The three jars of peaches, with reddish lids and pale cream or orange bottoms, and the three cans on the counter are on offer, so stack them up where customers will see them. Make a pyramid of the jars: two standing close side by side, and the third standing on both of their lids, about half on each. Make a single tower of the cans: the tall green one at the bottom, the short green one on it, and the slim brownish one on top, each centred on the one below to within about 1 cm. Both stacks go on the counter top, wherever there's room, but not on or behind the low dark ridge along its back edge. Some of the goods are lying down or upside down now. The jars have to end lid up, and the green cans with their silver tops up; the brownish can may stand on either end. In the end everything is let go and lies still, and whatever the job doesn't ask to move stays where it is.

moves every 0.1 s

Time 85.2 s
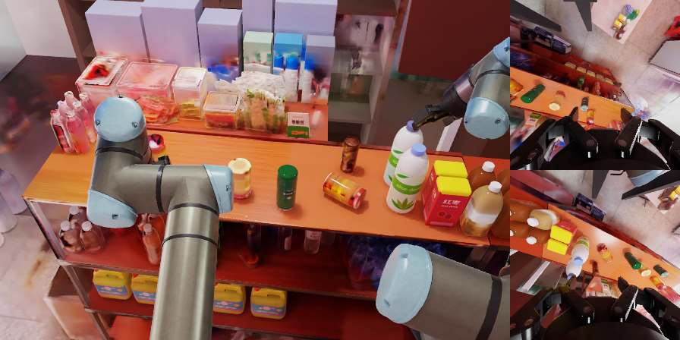C544 R611672467483589543405496470088 L437673415484590542404497471088

L509492505
L518484510
L516485509
L507494504
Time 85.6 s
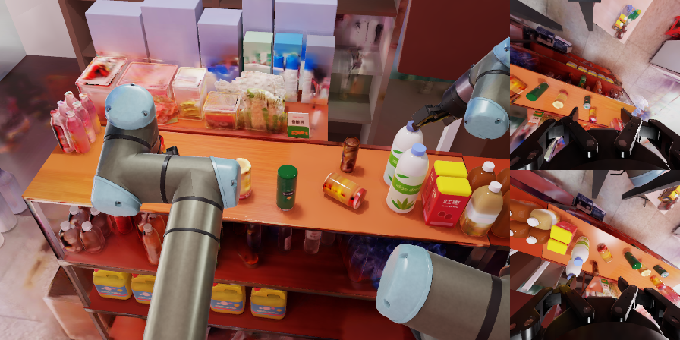C544 R611672467483589543405496470088 L442669418484590542404497471088

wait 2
L502500504
L508501514500499498500
L517503531500497497500
L528506547501495495500
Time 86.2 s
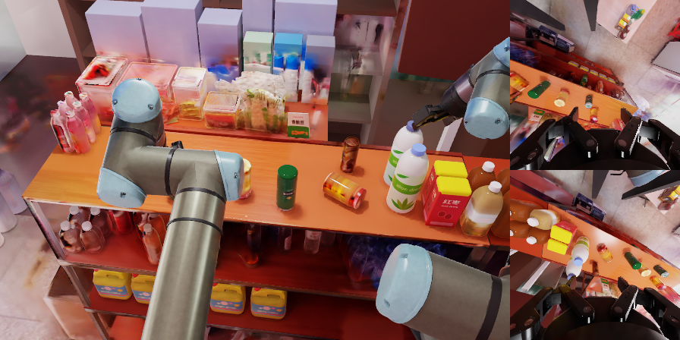C544 R611672467483589543405496470088 L445670424486590541405499469088

L539511562501493494500
L551517572501492492500
L564524580500491491500
L577531583500490490500
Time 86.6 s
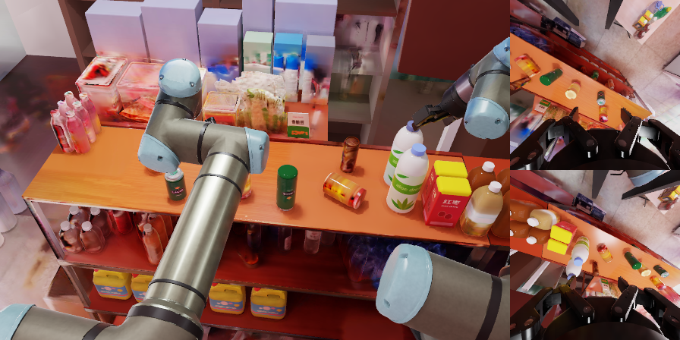C544 R611672467483589543405496470088 L464676450490591541409508459088

L590540583499489490500
L601549579499489489500
L611558573498488490500
L618566563498488490500
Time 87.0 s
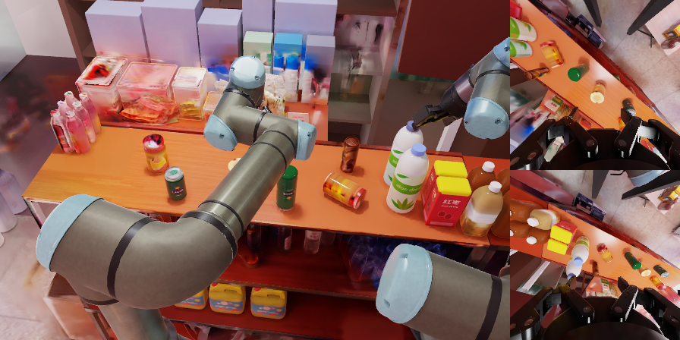C544 R611672467483589543405496470088 L500694478496592538418519447088

L621573552498488490500
L620578539498489491500
L616579526498489491500
L609578515497489493500
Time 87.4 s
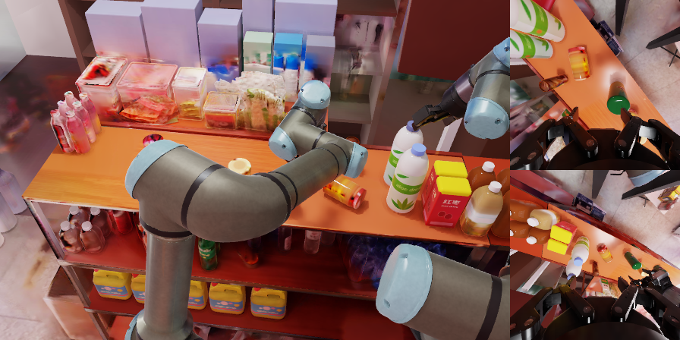C544 R611672467483589543405496470088 L543722492502593536429526435088

L597575505498490493500
L583567499498492495500
L567557495498494496500
L550543495498495497500
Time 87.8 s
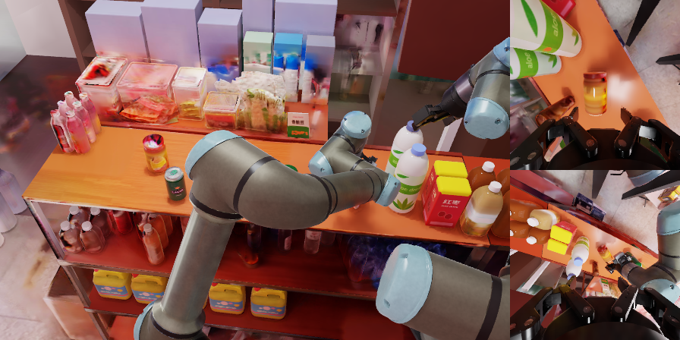C544 R611672467483589543405496470088 L572745492504594534437529428088

L531528496499497498500
L514512497
L504503499
hold
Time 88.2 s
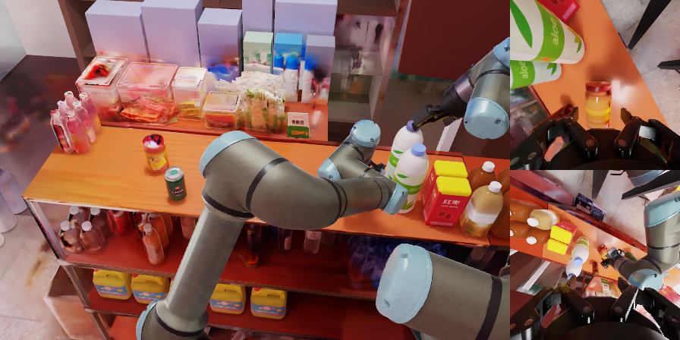C544 R611672467483589543405496470088 L577750491505594533439529426088

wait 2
L502519507
L505555518
L505571523
L502549515
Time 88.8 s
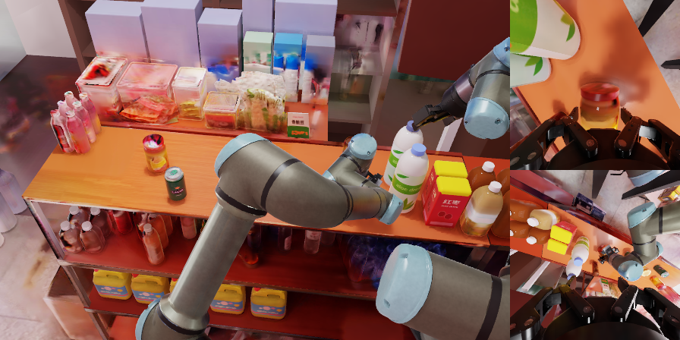C544 R611672467483589543405496470088 L579767497505594533439529426088

L500515505
hold
hold
hold
L500499500500500500460
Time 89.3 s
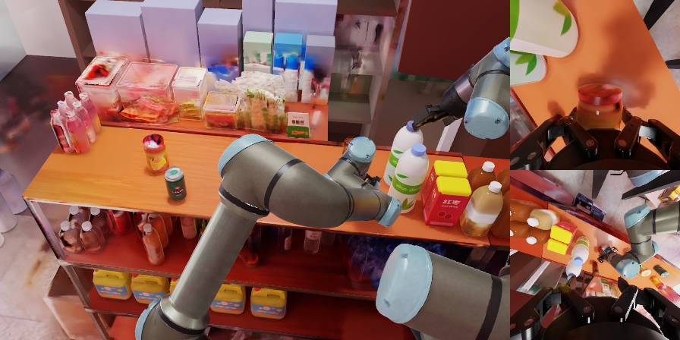C544 R611672467483589543405496470088 L579769497505594533439529426087

L500499500500500500460
L500499500500500500460
L500499500500499500460
L500498500500500500460
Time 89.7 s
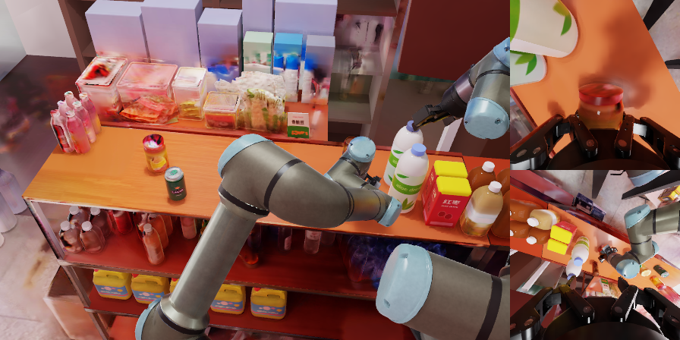C544 R611672467483589543405496470088 L578769497505594533439529426072

L500498500500500500460
L501486501
L500474501
L489456503
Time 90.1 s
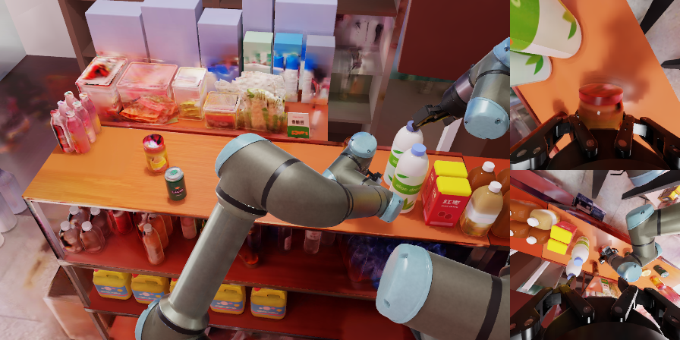C544 R611672467483589543405496470088 L578763497505594533439529426072

L476448505
L468441508
L467442507
L467441507500502505490
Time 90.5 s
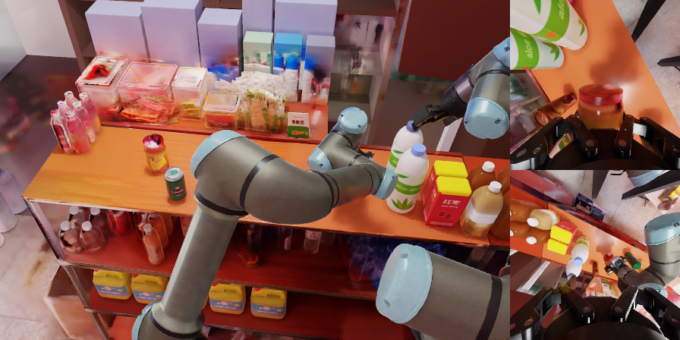C544 R611672467483589543405496470088 L568744499504594533439528426072

L466441507499505511490
L467440508498508516490
L467441508497510517490
L467441507496511517490
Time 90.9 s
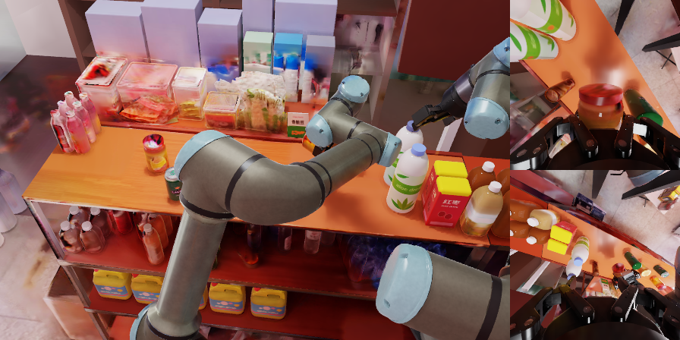C544 R611672467483589543405496470088 L556723502490595530428514432072

L466441507495511518490
L466441507494510517490
L466441507494509516490
L466444507493509515490
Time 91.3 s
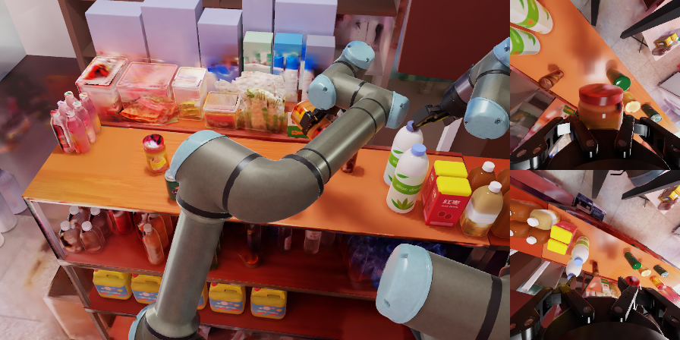C544 R611672467483589543405496470088 L543701504474593525419493442072

L466444507492510516490
L469449507491511516490
L472454506491510515490
L484474504488520512490
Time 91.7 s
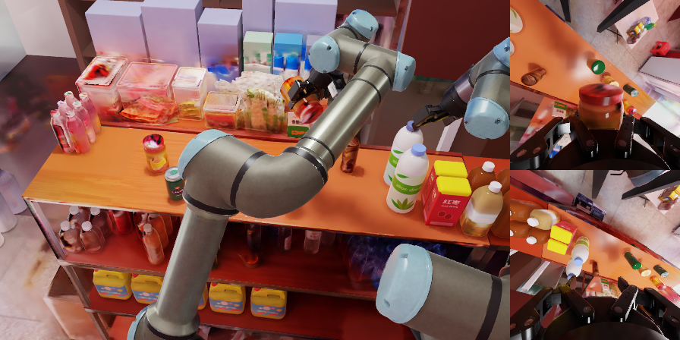C544 R611672467483589543405496470088 L533683506460589520415472455072

L493490502485531510490
L500502500481539509490
L500501500482539509490
L500499500482539509490
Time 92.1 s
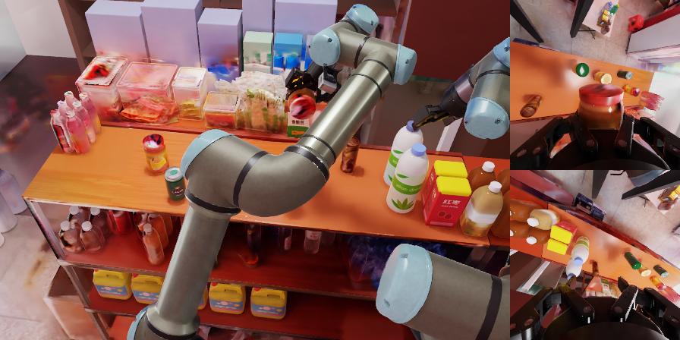C544 R611672467483589543405496470088 L532681506458589519409458497072

L500502500482539509490
L500500500488525506490
L500500500495511503490
hold
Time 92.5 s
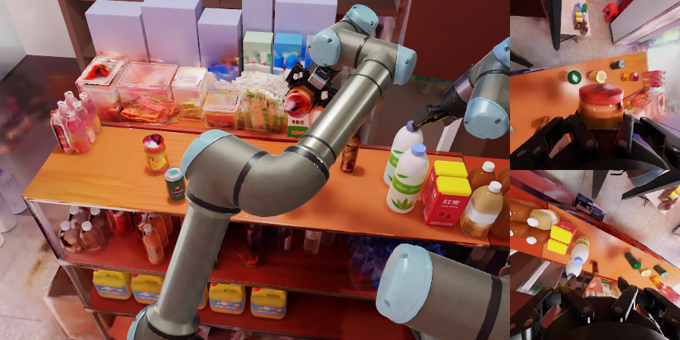C544 R611672467483589543405496470088 L532682506458589519418454535072

hold
hold
hold
L492506504499500503490
L468523514494502511490
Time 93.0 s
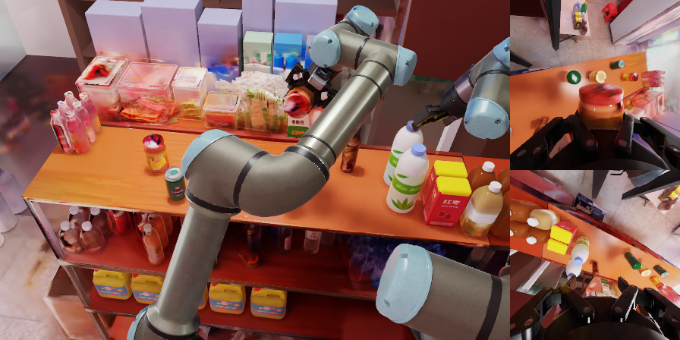C544 R611672467483589543405496470088 L530683507456588519420452535072

L434548527487506522490
L400571537478509532490
L376584538469512537490
L413558524477508525490
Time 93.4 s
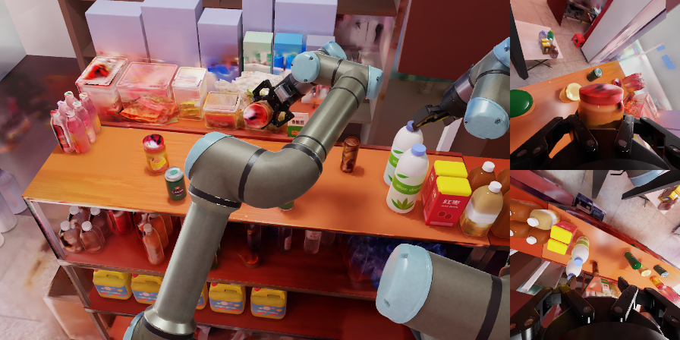C544 R611672467483589543405496470088 L501703517431572506442440554072

L406559521472510525490
L395566519465512527490
L405560516468510524490
L410557511467509520490
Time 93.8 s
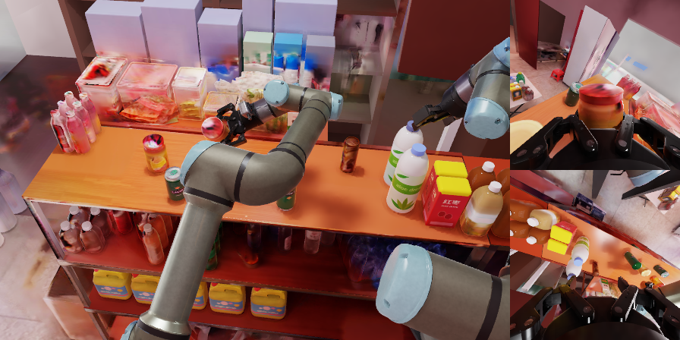C544 R611672467483589543405496470088 L463727524411544493470454584072

L411559508464510518490
L387577507454512521490
L414563503462509515490
L446542500475505509490
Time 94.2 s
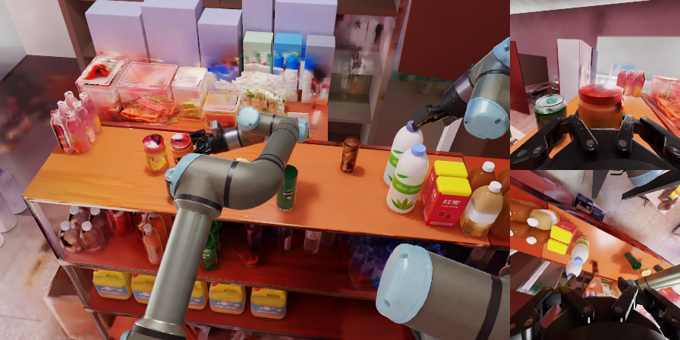C544 R611672467483589543405496470088 L431749526403520489487494599072

L475520500488502504490
L493506499497501501490
hold
hold
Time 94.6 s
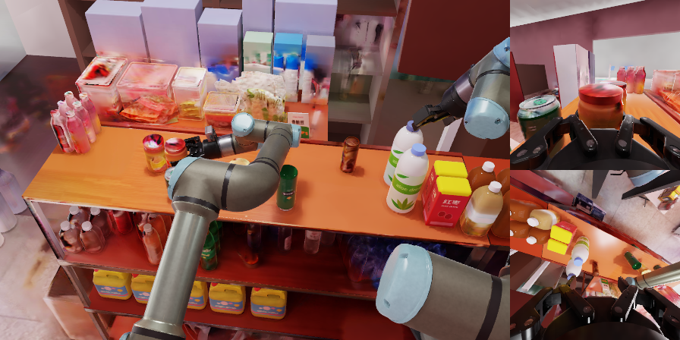C544 R611672467483589543405496470088 L427752526402517489489500599072

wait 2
L499499500
L498499500
L498499500
L498501499
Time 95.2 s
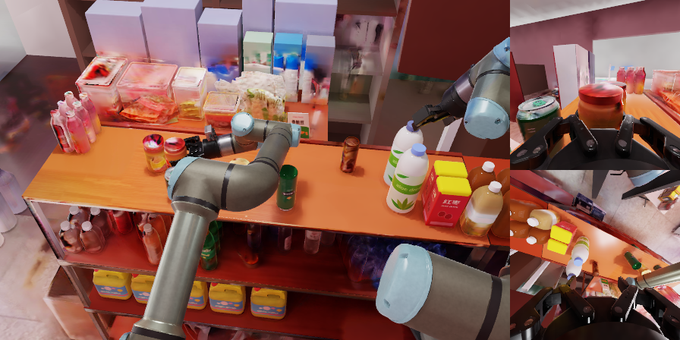C544 R611672467483589543405496470088 L426752526402517489489500599072

L499503499
L499503500
L499503500
L499504500
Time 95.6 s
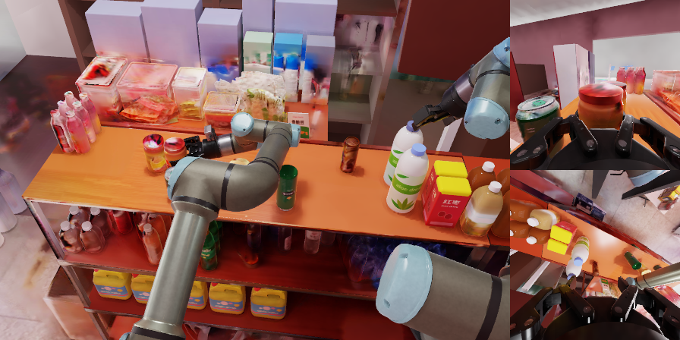C544 R611672467483589543405496470088 L426752526402517489489500599072

L499506499
L499506499
L499506499
L499506499
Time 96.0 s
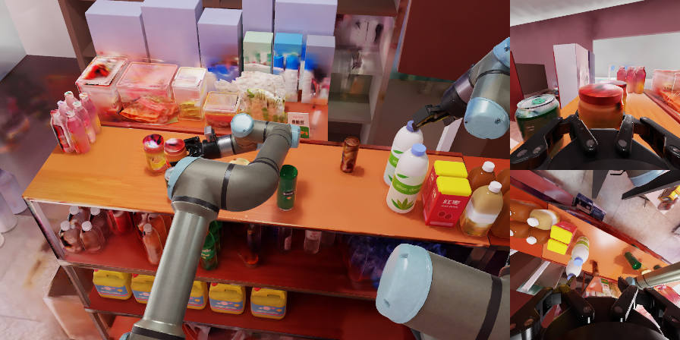C544 R611672467483589543405496470088 L426753526402517489489500599072

L499506500
L500506499
L500507500
L500506499
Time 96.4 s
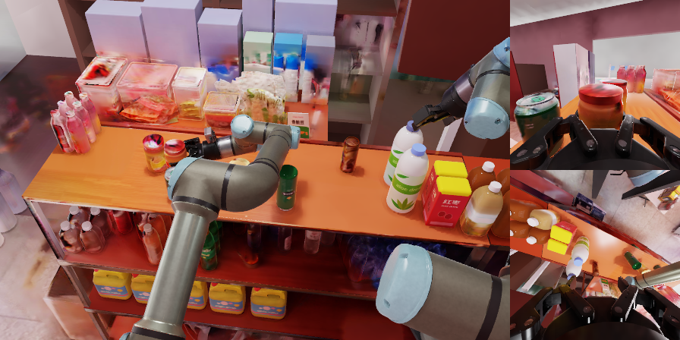C544 R611672467483589543405496470088 L426754526402517489489500599072

L500506500
L500507499
L500500500
hold
hold
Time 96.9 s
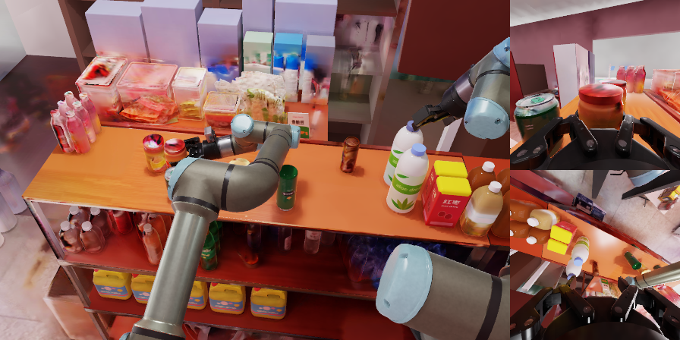C544 R611672467483589543405496470088 L426753526402517489489500599072

L500502500
L500502500
L500502500500500500517
L500502499500500500517
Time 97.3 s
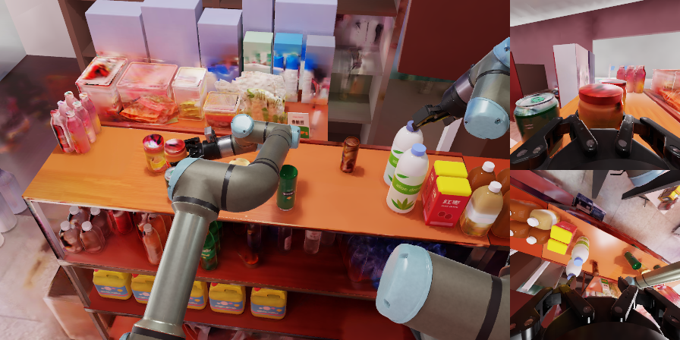C544 R611672467483589543405496470088 L426754526402517489489500599075

L500501499500500500517
L500500500500500500510
L500486500
L500473500
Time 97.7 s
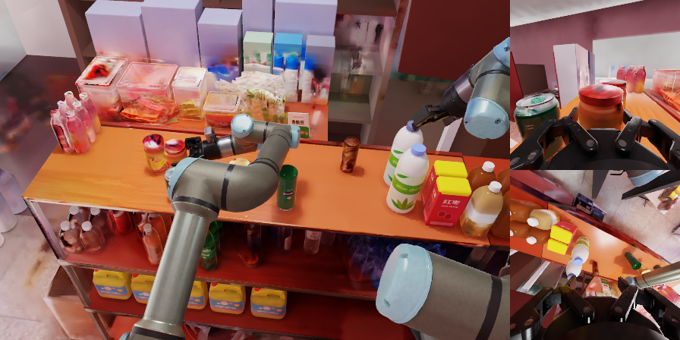C544 R611672467483589543405496470088 L426752526402517489489500599088

L500452500
L500441500
L498442482
L495451463
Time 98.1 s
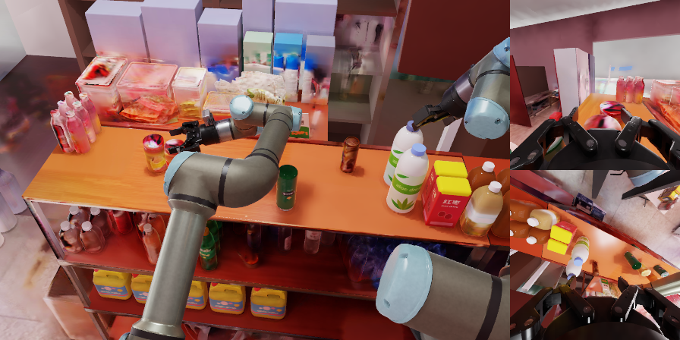C544 R611672467483589543405496470088 L426733523402517489489500599088

L493458448
L493458448
L493458448
L494458448
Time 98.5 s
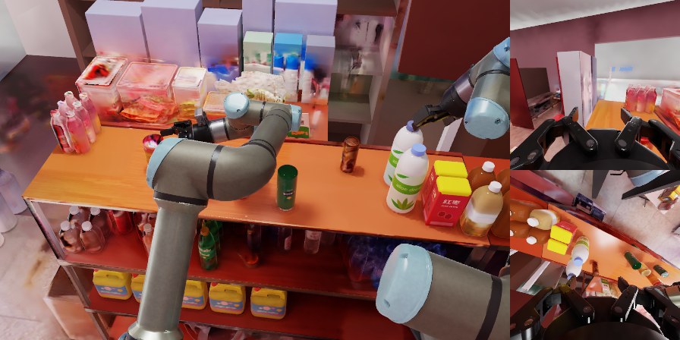C544 R611672467483589543405496470088 L423718504402517489489500599088

L494458448
L494459448
L494462452
L494466457
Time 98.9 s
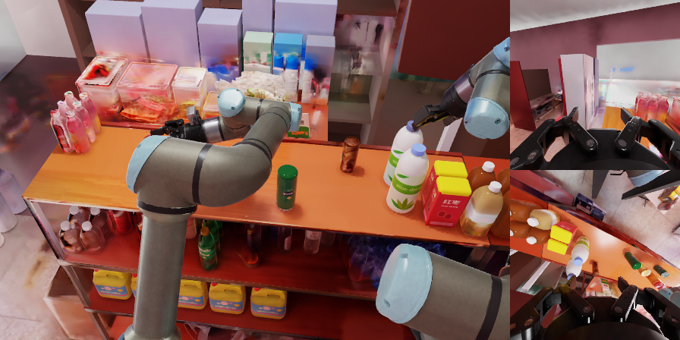C544 R611672467483589543405496470088 L421704486402517489489500599088

L497480475
L499492489
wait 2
L501503499
L503507495496500501500
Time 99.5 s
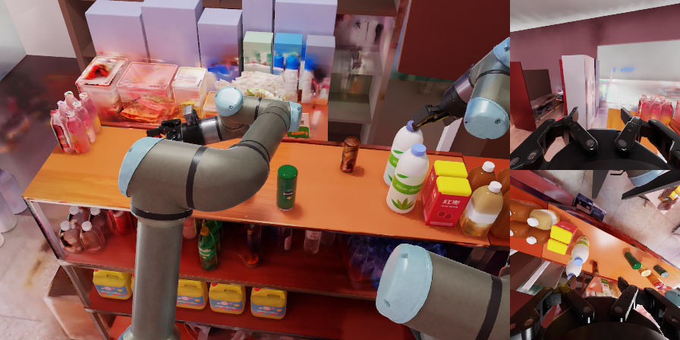C544 R611672467483589543405496470088 L420700482402517489489500599088

L506512490492500502500
L509517484486500504500
L511521479483501505500
L513523474479501507500
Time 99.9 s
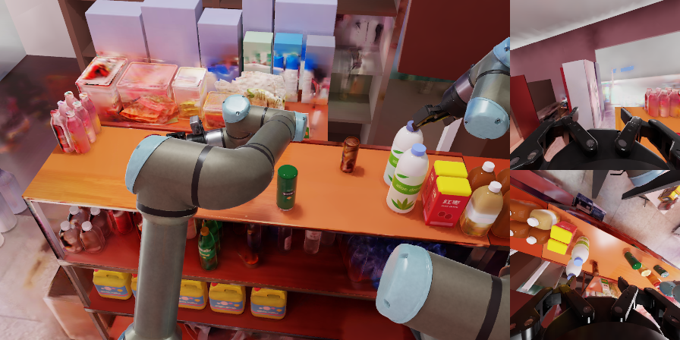C544 R611672467483589543405496470088 L424706476401510487489516598088

L515523469476501509500
L517520466472500511500
L518515465470501513500
L519509465467501515500
